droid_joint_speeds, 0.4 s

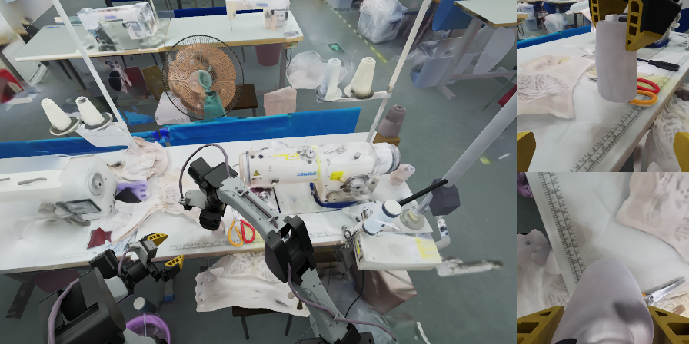R joints 39 135 135 -76 -7 -36, 385 105 136, 10 24 -97, 97 -26 4, 50. L joints 33 96 27 19 81 48, 303 234 107, 63 -77 -12, -77 -63 2, 90. Camera -52 -22 871, 64 -4 -77, -8 -100 -2

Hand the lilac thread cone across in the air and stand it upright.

[0.00, 0.01, 0.01, -0.01, 0.00, 0.00, 0.63, 0.00, 0.00, 0.00, 0.00, 0.00, 0.00, 0.05]
